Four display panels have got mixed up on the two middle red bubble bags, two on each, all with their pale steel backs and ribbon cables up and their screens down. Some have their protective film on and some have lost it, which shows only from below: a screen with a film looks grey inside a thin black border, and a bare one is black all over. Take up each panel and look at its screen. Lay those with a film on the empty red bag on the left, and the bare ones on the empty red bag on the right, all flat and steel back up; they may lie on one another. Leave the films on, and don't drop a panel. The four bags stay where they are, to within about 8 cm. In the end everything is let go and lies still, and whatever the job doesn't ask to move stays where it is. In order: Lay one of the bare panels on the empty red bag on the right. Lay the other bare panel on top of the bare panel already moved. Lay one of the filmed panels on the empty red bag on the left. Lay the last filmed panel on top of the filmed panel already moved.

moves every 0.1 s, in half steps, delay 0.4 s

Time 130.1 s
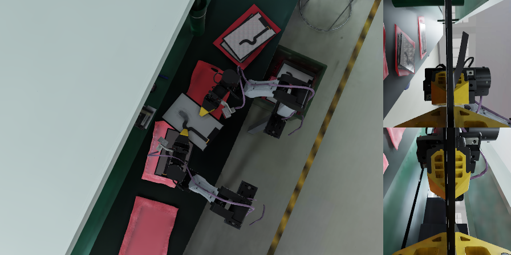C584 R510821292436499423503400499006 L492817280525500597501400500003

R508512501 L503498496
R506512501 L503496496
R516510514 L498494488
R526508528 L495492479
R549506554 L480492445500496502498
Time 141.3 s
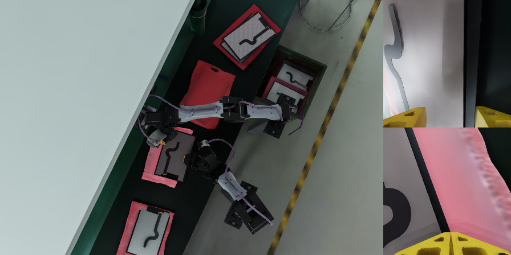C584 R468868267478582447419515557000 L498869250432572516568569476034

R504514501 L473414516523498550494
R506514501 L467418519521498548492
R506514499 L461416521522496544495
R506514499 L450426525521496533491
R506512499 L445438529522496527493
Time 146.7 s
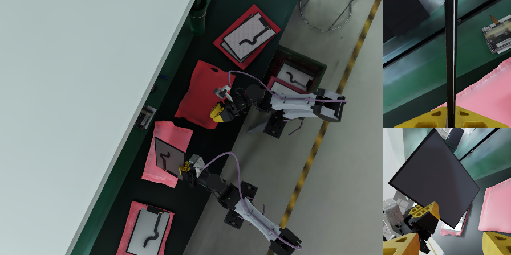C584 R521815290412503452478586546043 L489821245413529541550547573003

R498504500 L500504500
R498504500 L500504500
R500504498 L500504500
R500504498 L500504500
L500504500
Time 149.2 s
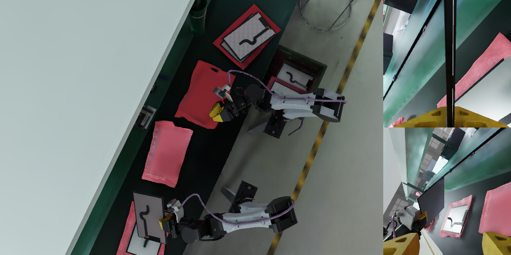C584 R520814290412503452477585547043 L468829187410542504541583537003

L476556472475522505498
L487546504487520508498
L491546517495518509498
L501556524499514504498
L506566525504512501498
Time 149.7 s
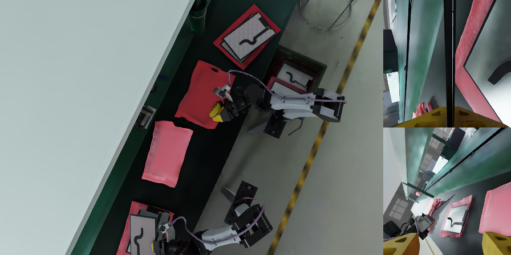C584 R520814290412503452477585547043 L460844161413549494548587506003

L510562526504512499498
L510554526504510501498
L508536525505510497516
L506524525505510491516
L510528526507510481524
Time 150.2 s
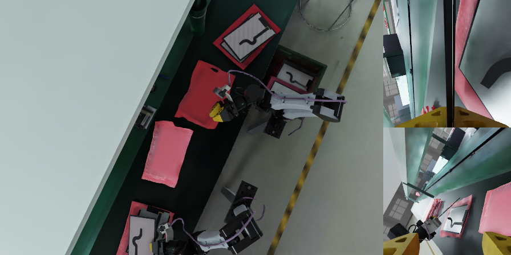C584 R520814290412503452477585547043 L457851160411545494545589499003

L512538526508508471513
L521556525510508461511
L529570526509506453505
L532582531510506447500
L538592534512504443500
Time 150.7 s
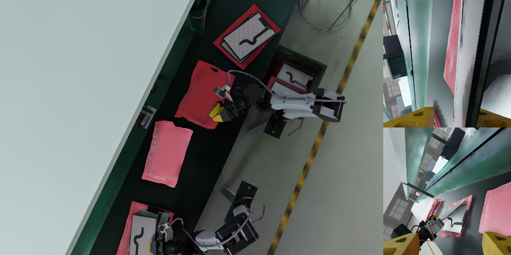C584 R520814290412503452477585547043 L456853159411545494545589497026

L540598534512504443500
L544602535514504443500
L553590536513504453500
L560572535513504464500
L570558534512506471500
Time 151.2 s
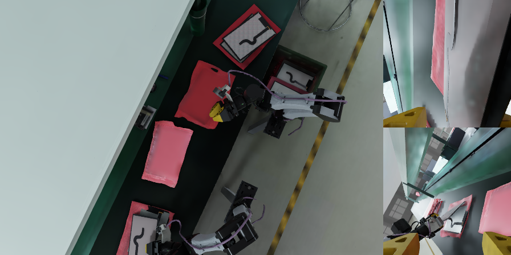C584 R520814290412503452477585547043 L455855158419558494559581496033

L578552535512506475500
L586546537513506478500
L588534535513504482500
L570530534512506484500
L553532538514508484500
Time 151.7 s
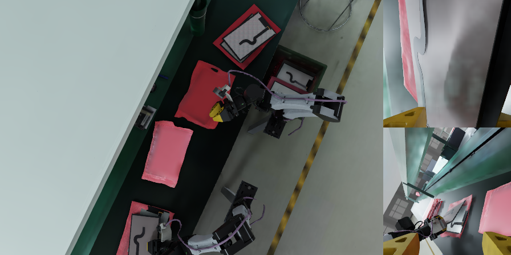C584 R520814290412503452477585547043 L459862158428569494569572496034

L542538542516508484500
L542546542517508480500
L542548542517508480500
L542548542519506481500
L541544538517506482500
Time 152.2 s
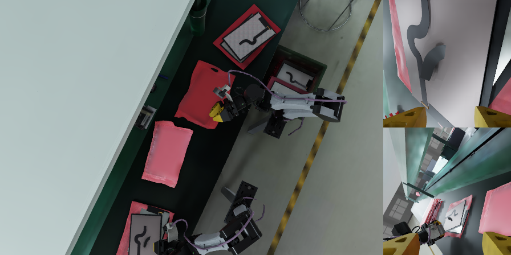C584 R520814290412503452477585547043 L465860157428569492570572495034

L532532531514504486500
L519518519507502491500
L509506509
L503502505
hold
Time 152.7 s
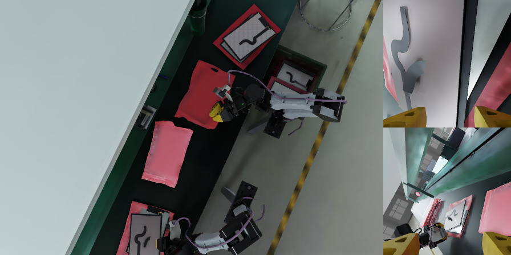C584 R520814290412503452477585547043 L469865161432573497573568497034

hold
hold
hold
hold
L503478496
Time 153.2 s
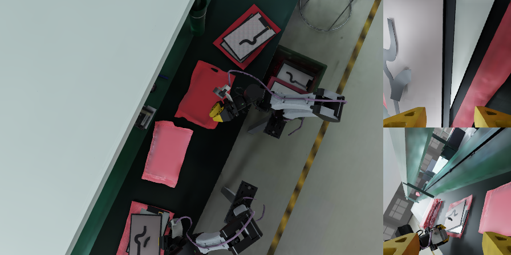C584 R520814290412503452477585547043 L471866163434575499575566498034

L508458497
L510426497500500500506
L508402497500500500506
L503392494500500500524
L507398495502500498521
L512428500503500494526
L514452502505500493516
L512478502505502493508
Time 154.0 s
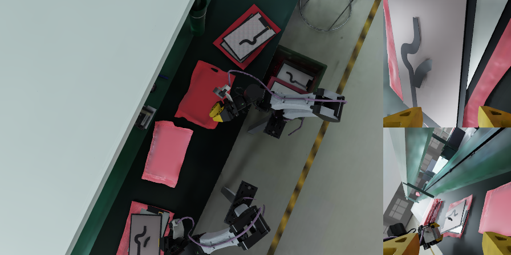C584 R520814290412503452477585547043 L472855163433574498574567498044

L506488499
L501490494
L497488493
L493484491
L493486493
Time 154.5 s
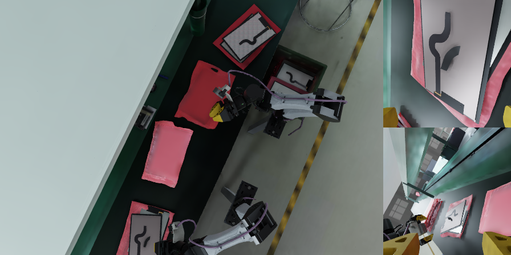C584 R520814290412503452477585547043 L473843163434575499575566498074

L495494495
hold
hold
hold
hold
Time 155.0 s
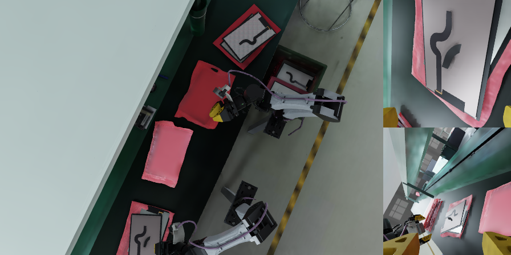C584 R520815290412503452477585547043 L473841163434575500575566498074

hold
hold
hold
hold
hold
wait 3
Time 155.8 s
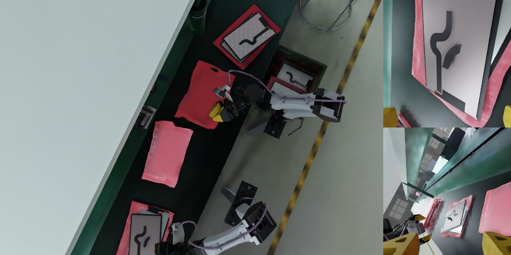C584 R520815290412503452477585547043 L473841163434575500575566498074

hold
hold
hold
hold
hold
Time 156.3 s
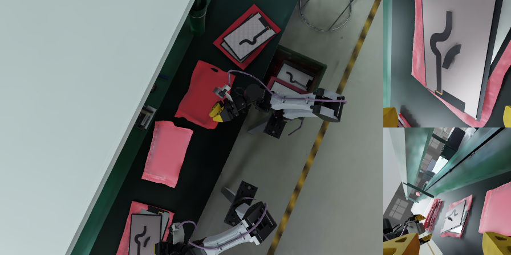C584 R520815290412503452477585547043 L473841163434575500575566498074

hold
hold
hold
hold
hold
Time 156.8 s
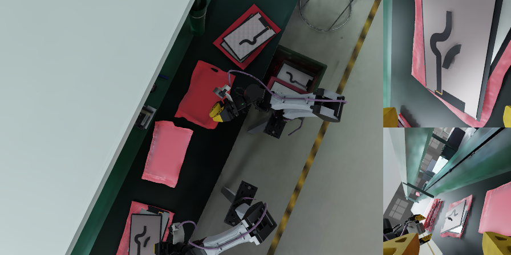C584 R520815290412503452477585547043 L473841163434575500575566498074

done
